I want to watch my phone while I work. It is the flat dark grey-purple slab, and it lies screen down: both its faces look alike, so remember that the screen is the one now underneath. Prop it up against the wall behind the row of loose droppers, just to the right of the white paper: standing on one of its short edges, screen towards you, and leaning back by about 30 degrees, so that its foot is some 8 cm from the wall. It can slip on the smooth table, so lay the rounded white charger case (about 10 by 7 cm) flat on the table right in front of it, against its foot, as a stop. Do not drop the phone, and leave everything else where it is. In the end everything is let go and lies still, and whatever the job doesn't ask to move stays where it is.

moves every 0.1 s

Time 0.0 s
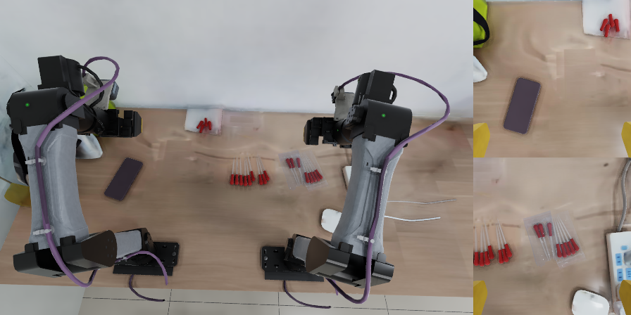C563 R563639338503589545600500494093 L425636344504588548600498496093

R503509493498506501500 L497506497
R507518485496511502500 L494512495499501500500
R509525478494521504500 L490520491499503500500
R512523475494530504500 L487519489502506500500
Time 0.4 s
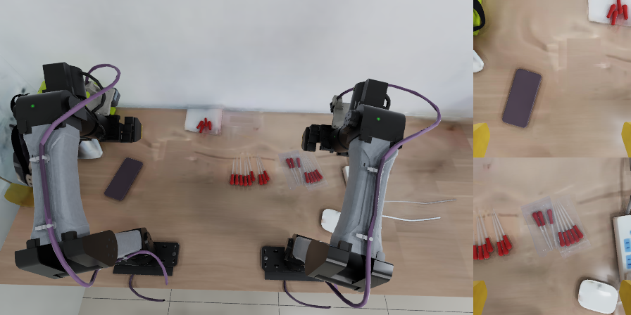C563 R563647334502593537599503485093 L423643342504591542600497497093

R515520475495537502500 L485521487504509499500
R517522474495541501500 L486524488505513498500
R518524474495543500500 L486527489506515498500
R518524473495544499500 L487529490508516498500
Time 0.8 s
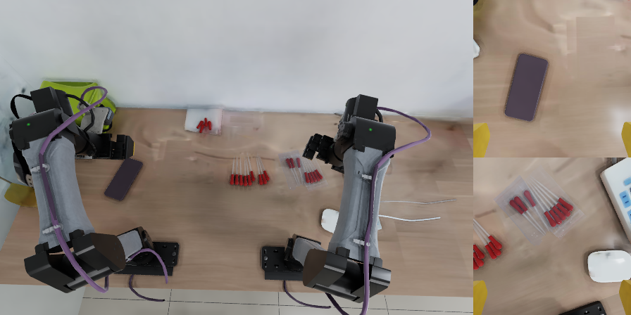C563 R566656326511596526588503452093 L416655335509592538600493493093

R518524473497545497500 L488529491510516498500
R518525473497545495500 L488528491512516498500
R518526472498545492500 L488528492514516498500
R519525473499545490500 L487528493516516498500
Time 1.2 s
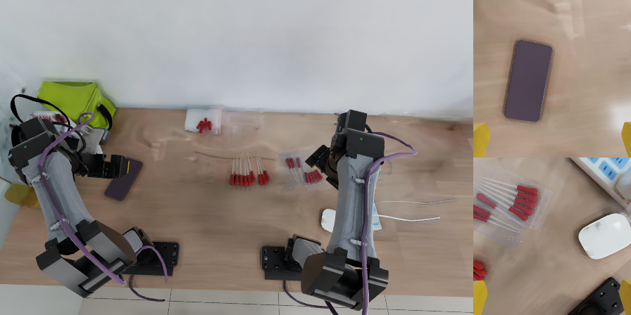C563 R570666318521597511561496421093 L410669329517590540598488485093

R519526473500545488500 L488529494518515499500
R519526473501544487500 L488528495520515500500
R519526472503544485500 L488528497521514502500
R519526472504543483500 L487528498522512503500
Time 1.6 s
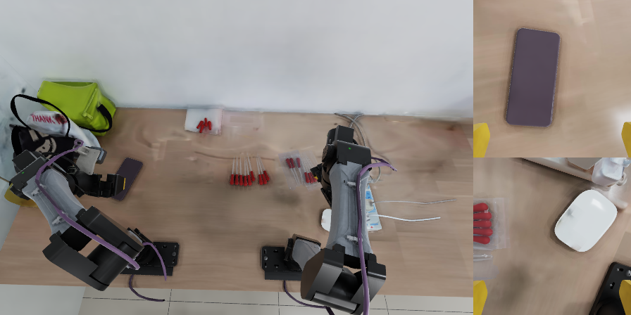C563 R573677310531595497525489404093 L404681324522585548597488477093

R518527473505542480500 L488527500521511503500
R519527474506541478500 L489527500520510503500
R518526477507538478500 L491522502518508504500
R518524479507535478500 L493519503517507504500
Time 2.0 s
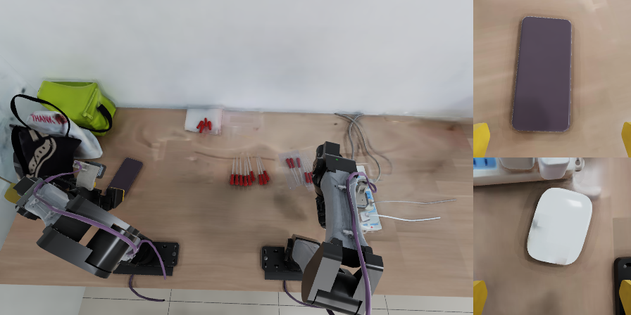C563 R576688302542590485487489401093 L400692322523578558595493471093

R516523483507528480500 L496514505514506503500
R514523486505523482500 L497512506512505502500
R511514491504515486500 L500505506510504501500
R509504495502509490500 L501500505508503500500
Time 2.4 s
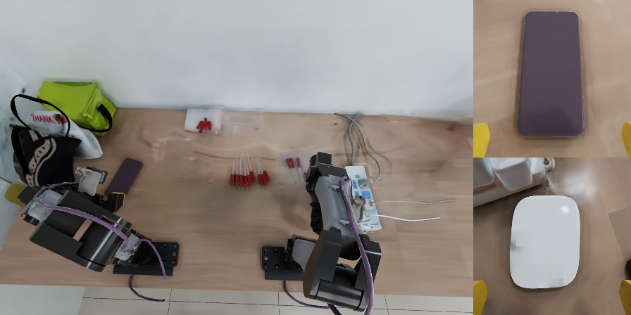C563 R578696299548585479466496406093 L399697322522575562595498468093

R508497497501505492500 L503496505507502499500
R507496494499503493500 L504496504506501498500
R506496493498502494500 L506496503505501497500
R505497492497501495500 L506497503505501497500
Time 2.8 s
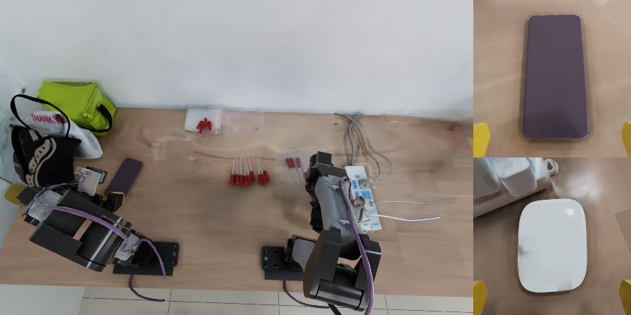C563 R579696300551584480463501407093 L398697323522574564594500467093

R503498492496501496500 L506497502504501497500
R502498493497500497500 L504498501503501497500
R501499494497500499500 L503499501
R499499494497500500500 L503500500
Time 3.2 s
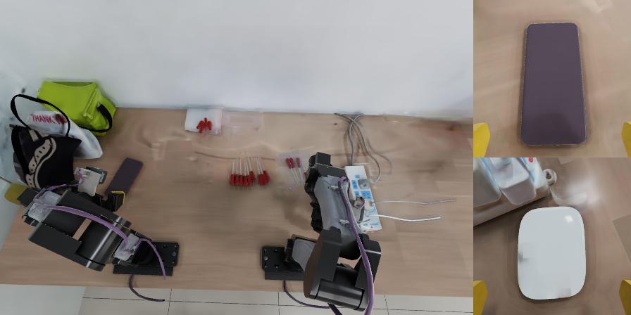C563 R580695299553582479463501407093 L399696323524571566594500466093

R499500495 L503500499
R499500496 L502500499
R499500498 L502500499
L502501499
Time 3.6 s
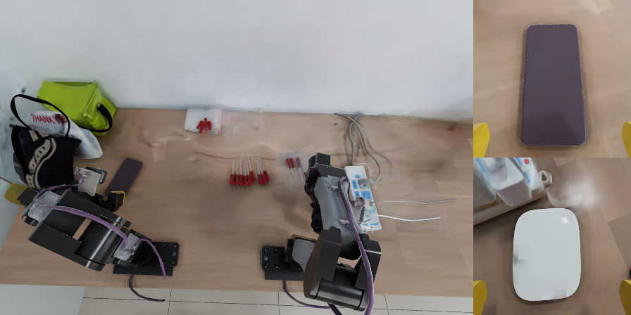C563 R580695298553582478462499407093 L399696323524571566594500466093

L502500499
L502500499
hold
hold
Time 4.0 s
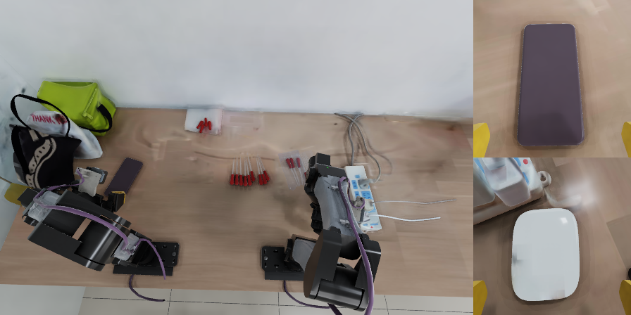C563 R580695298553582478462499407093 L400696323525571566594499466093

hold
hold
hold
R508506500 L501503510
R516512499 L502506520499499501500
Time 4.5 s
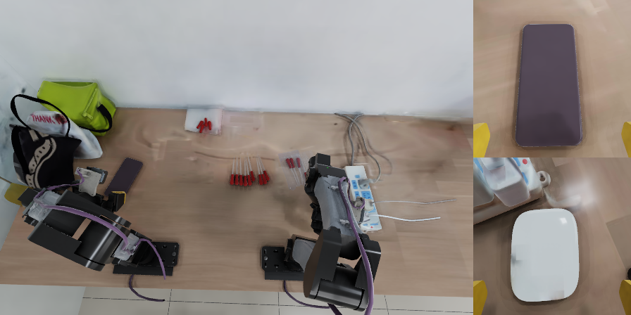C563 R581696297553582476462498408093 L401696324526571566594498466093

R520520500 L502513527
R520523505502497500500 L499519528499497503500
R516524510503495499500 L493524522499495504500
R514523513504496499500 L488525518500495505500
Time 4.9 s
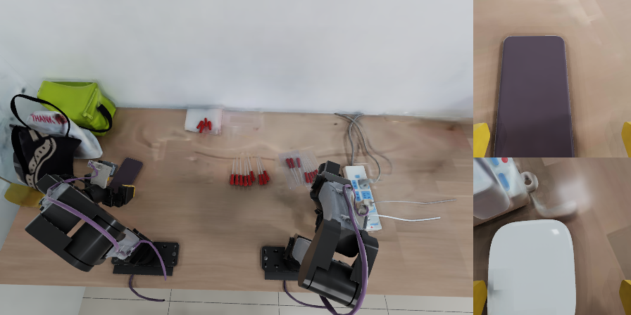C563 R585703294551582473461494408093 L405701330530571564593493464093

R511520514505496498500 L485522513501495507500
R510518514505497498500 L485520511501496507500
R506517508503498499500 L486516509501497508500
R506513509504499499500 L487513507501497507500
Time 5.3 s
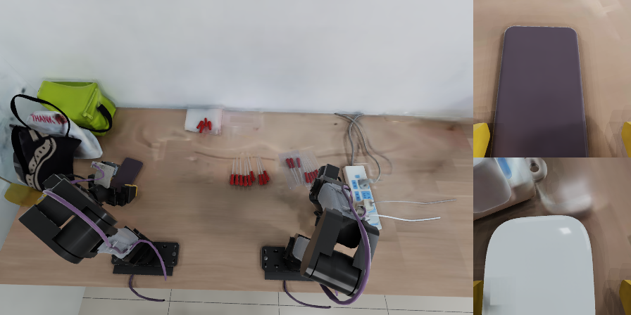C563 R586709295551582475462495407093 L404707333529571564594493466093

R506507509504499499500 L489509505501497507500
R506504510504499499500 L490506504501498506500
R505502509504499499500 L490504504501498506500
R504502508503499499500 L491503503500499506500
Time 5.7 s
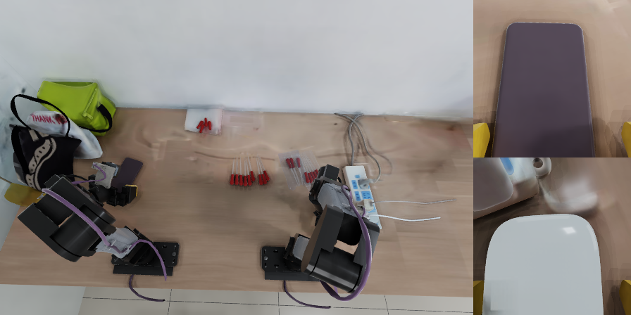C563 R586710295552582476463496407093 L404708333528571565594494466093

R504501507503499499500 L492503503500499506500
R504501506503499499500 L492503503500498505500
R503501505 L493503503500499505500
R502501503 L495502502500499503500
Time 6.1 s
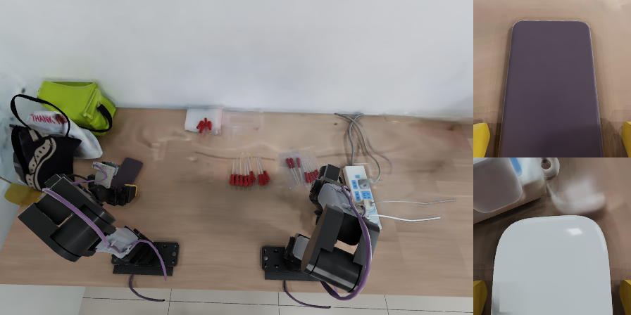C563 R587710296553582478463498407093 L402709333525572565594497467093

R501501502 L496501501
hold
hold
hold
